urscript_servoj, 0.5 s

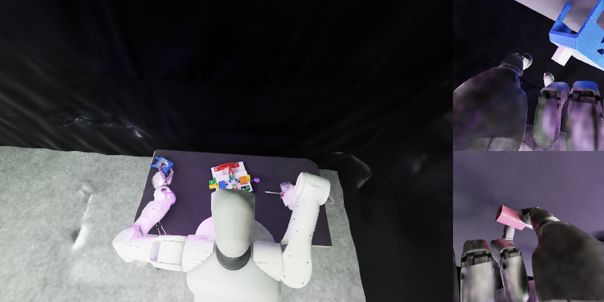R joints 123 -14 -97 102 -38 -40 -12, 431 -313 48, 0 -6 -100, -98 21 -1, 16, tips -37 -83 196, -34 -105 195, -18 -75 99, 1 -78 91, 19 -87 80. L joints 16 -59 54 85 -90 -49 -22, 517 428 108, 86 -18 -48, 34 89 29, 31, tips -44 76 197, -42 115 198, -17 75 101, 3 76 93, 21 82 84. Camera -86 36 1324, 53 2 -85, 8 -100 2
servoj([2.1447, -0.2502, -1.6895, 1.7811, -0.6650, -0.6991, -0.2137]) # right
rq_move(211) # right
set_thumb([-0.037, -0.083, 0.196]) # right
set_index([-0.034, -0.105, 0.195]) # right
set_middle([-0.018, -0.075, 0.099]) # right
set_ring([0.001, -0.078, 0.091]) # right
set_little([0.019, -0.087, 0.080]) # right
servoj([0.2865, -1.0265, 0.9346, 1.4751, -1.5724, -0.8638, -0.3885]) # left
rq_move(171) # left
set_thumb([-0.044, 0.076, 0.197]) # left
set_index([-0.042, 0.115, 0.198]) # left
set_middle([-0.017, 0.075, 0.101]) # left
set_ring([0.003, 0.076, 0.093]) # left
set_little([0.021, 0.082, 0.084]) # left

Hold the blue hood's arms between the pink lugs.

rq_move(229) # right
servoj([0.2164, -0.9754, 1.0717, 1.4688, -1.5793, -0.8057, -0.3907]) # left
rq_move(166) # left
set_thumb([-0.044, 0.077, 0.197]) # left
